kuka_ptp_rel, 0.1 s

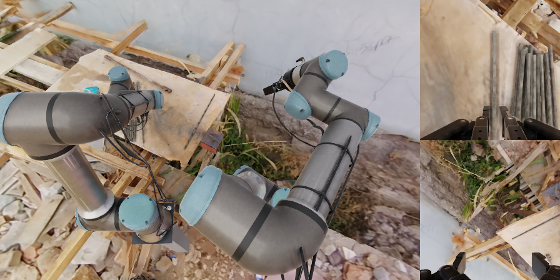R joints 51 -119 125 -114 -59 -59, 441 -256 303, 52 24 -82, -42 91 0, 87. L joints 88 -74 118 -133 -90 -13, 504 361 38, 0 0 -100, -18 98 0, 17. Camera -178 -2 965, 51 1 -86, -2 -100 -2

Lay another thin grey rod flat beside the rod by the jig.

R: GRIP(87.6)
L: PTP_REL {A1 0.21, A2 1.45, A3 -1.69, A4 0.24, A5 0.00, A6 0.21}
L: GRIP(16.7)
